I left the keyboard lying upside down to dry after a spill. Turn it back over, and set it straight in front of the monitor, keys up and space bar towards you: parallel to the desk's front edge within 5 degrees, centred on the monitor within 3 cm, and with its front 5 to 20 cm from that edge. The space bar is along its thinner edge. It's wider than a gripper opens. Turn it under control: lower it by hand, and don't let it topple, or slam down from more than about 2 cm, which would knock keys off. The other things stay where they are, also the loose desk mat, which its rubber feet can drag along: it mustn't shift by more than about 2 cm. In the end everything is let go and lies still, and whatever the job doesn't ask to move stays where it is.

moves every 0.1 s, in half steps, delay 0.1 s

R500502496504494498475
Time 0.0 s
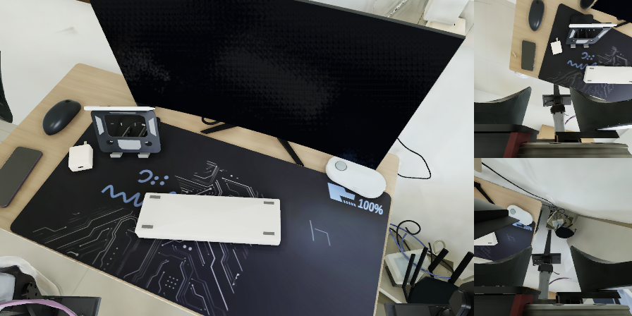C557 R612610337502589546600500494087 L389610341499589545600502498088

R500504488508486495475
R499508473514472493486
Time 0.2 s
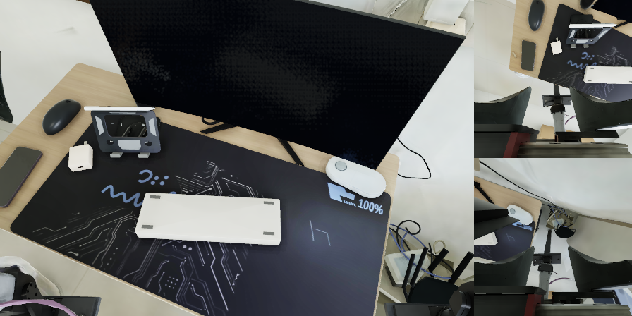C557 R612612337502589545600500495070 L389610341499589545600502498088

R495504456522462488500
R487506439528454487500
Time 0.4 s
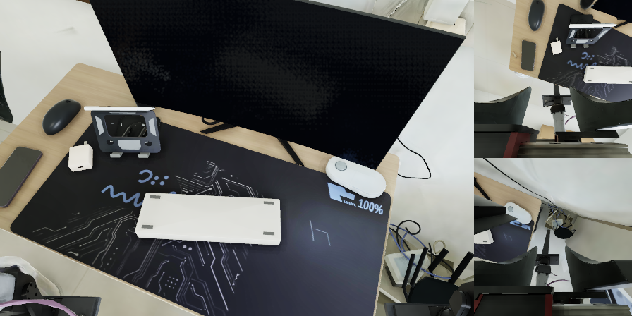C557 R612614335501588547600499500063 L389610341499589545600502498088

R477514433528450487500
R459524431526446486500
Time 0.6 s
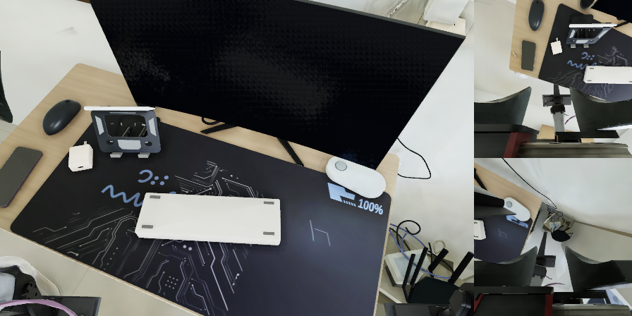C557 R611616328499584554599494512063 L389610341499589545600502498088

R445528434526446486500
R425530439526446486500
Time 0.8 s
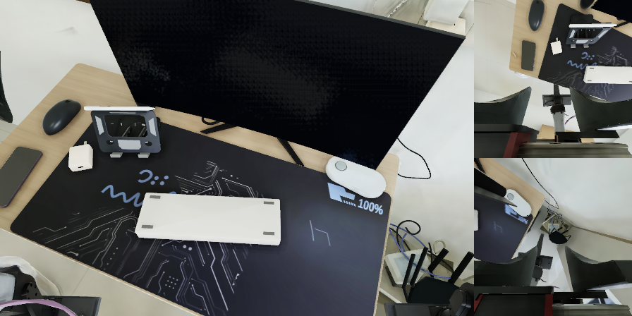C557 R608619321495581559597489523063 L389610341499589545600502498088

R410532444526446486500
R409530453522454488500
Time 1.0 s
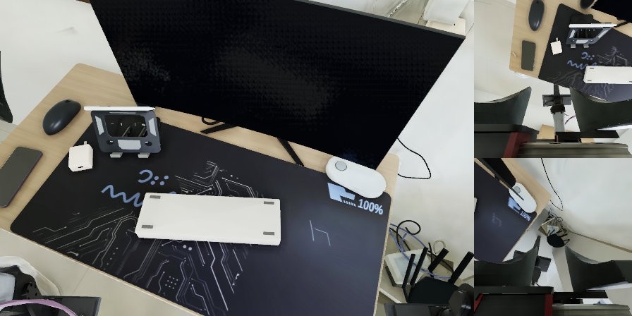C557 R603621318490578562593485534063 L389610341499589545600502498088

R421528461519466489500
R433522471517480492500
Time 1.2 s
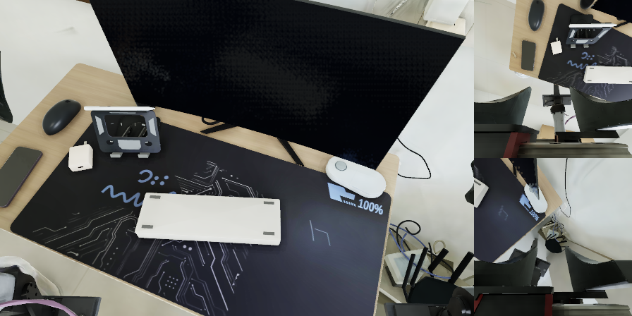C557 R591624312478572565582478552063 L389610341499589545600502498088

R443524477514490493500
R447522482514496493500
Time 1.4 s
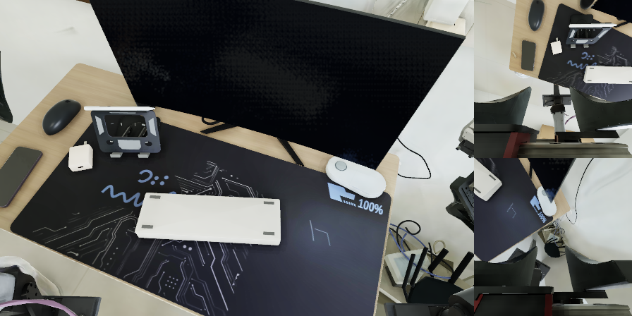C557 R585626310473572565577475559063 L389610341499589545600502498088

R445518489518500495500
R433518493520498494500
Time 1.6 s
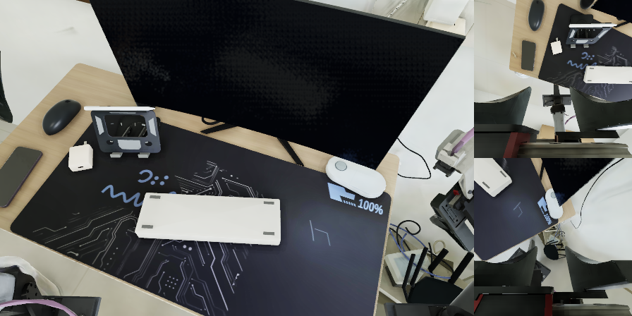C557 R577629307469571564569471566063 L389610341499589545600502498088

R417520496523496494500
R403526499523492494500
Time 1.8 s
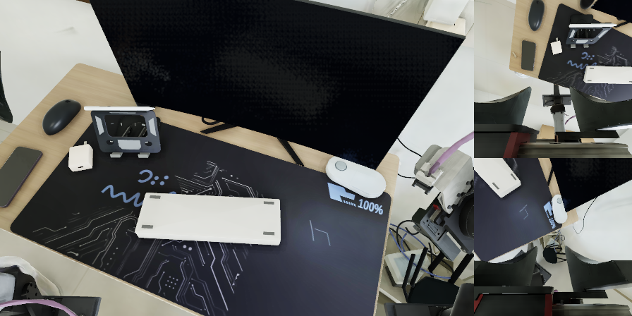C557 R571630306466569564565468569063 L389610341499589545600502498088

R395528501525490495500
R392526502525486495500
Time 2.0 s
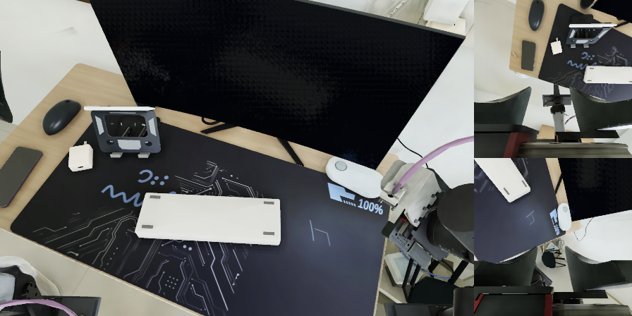C557 R558634305462565565558462572063 L389610341499589545600502498088

R392526502524482492500
R391528503524480489500
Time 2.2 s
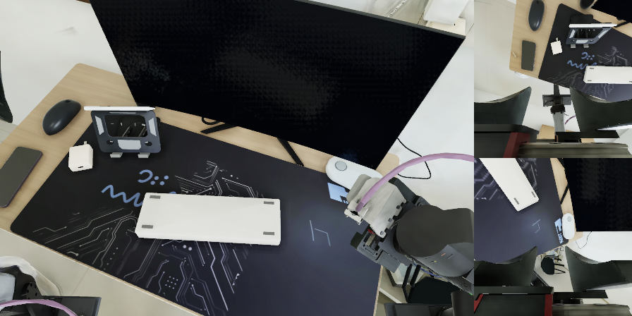C557 R547637304459562566554458573063 L389610341499589545600502498088

R389530502523476486500
R388528504524472485500
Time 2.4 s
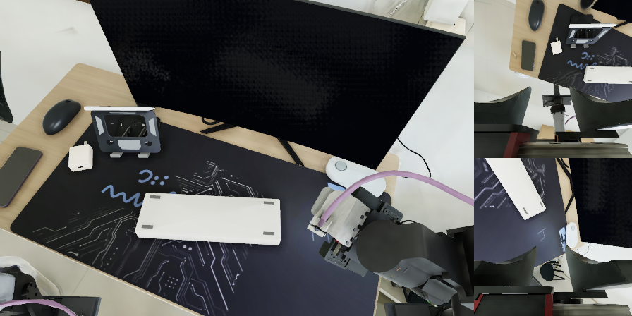C557 R536640304455560567549454574063 L389610341499589545600502498088

R387530505524470482500
R384528506524468482500
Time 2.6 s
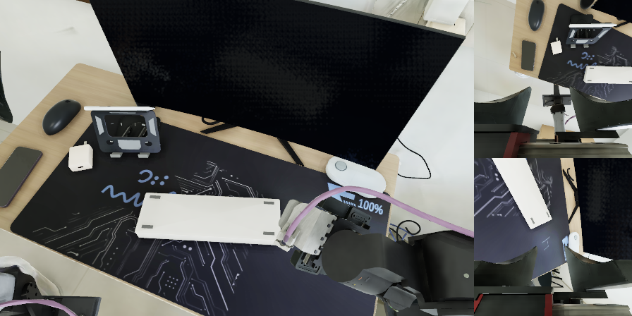C557 R528643304453558566544451575063 L389610341499589545600502498088

R380522506523468484500
R370514506522466488500
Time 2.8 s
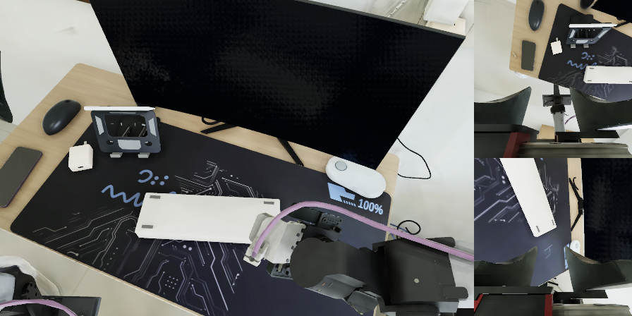C557 R517650305451557565534443575063 L389610341499589545600502498088

R363508506521464490500
R371510505518466490500
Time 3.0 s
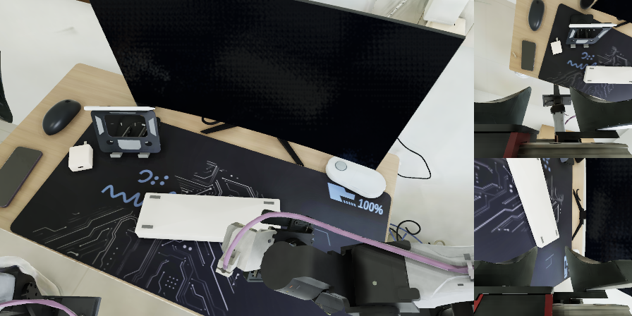C557 R506652306447555564527439575063 L389610341499589545600502498088

R380512506518468490500
R394512505516470494500
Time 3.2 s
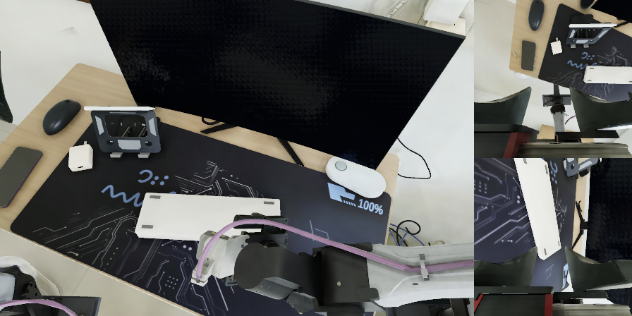C557 R497656307444555562519436574063 L389610341499589545600502498088

R403512506513474494500
R419510507512478496500
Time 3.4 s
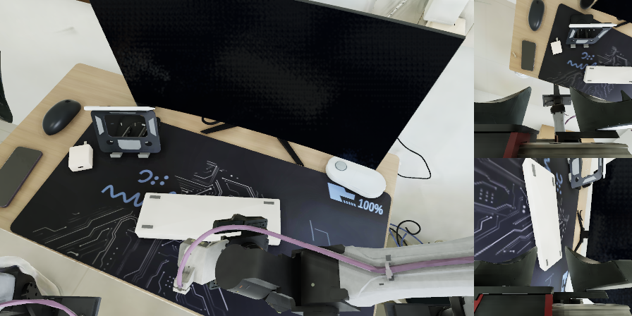C557 R490659307441555560513433573063 L389610341499589545600502498088

R428508508510480499500
R447504509507484500500
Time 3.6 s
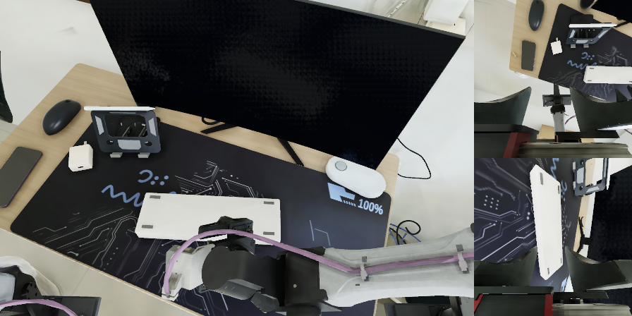C557 R485662307439554558508432572063 L389610341499589545600502498088

R457502511507488500500
R466494512506492502500
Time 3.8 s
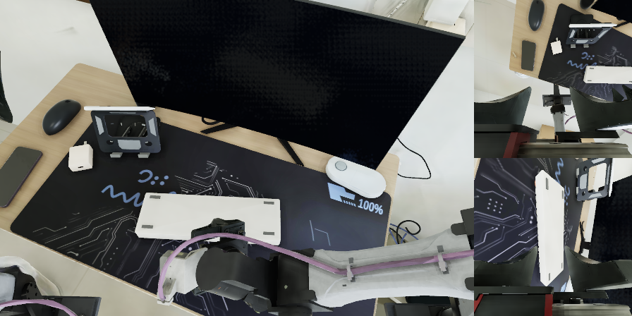C557 R484664307438554557506431572063 L389610341499589545600502498088

R472490510505494503500
R476484508504494505500
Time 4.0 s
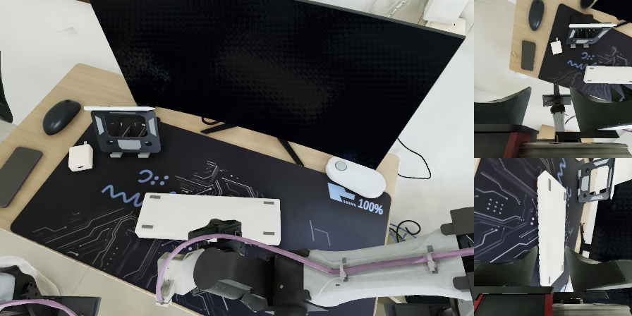C557 R483665307438555556503430571063 L389610341499589545600502498088

R477482509503496507500
R480482509501498506500
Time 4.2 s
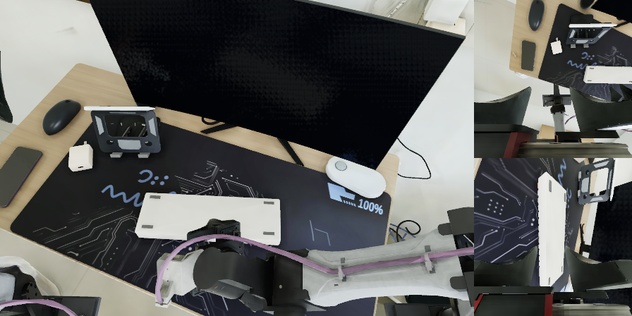C557 R482665308437554556503430571063 L389610341499589545600502498088

R483484508
R483484508
